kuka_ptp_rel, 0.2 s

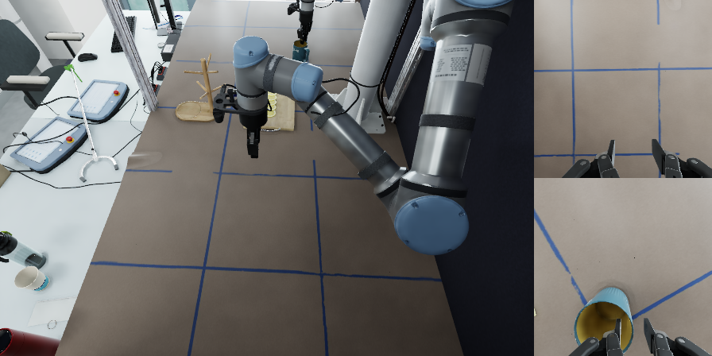R joints 25 -118 127 -59 106 102, 230 -483 97, -1 0 -100, -51 -86 0, 36. L joints -76 -95 -129 -61 -134 -20, 436 547 344, 0 0 -100, -2 -100 0, 56. Camera 379 1117 999, 2 -58 -82, -100 -4 0

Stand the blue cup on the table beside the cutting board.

R: PTP_REL {A1 -0.16, A2 0.03, A3 -0.25, A4 0.25, A5 -0.11, A6 0.13}
R: GRIP(36.0)
L: GRIP(55.8)
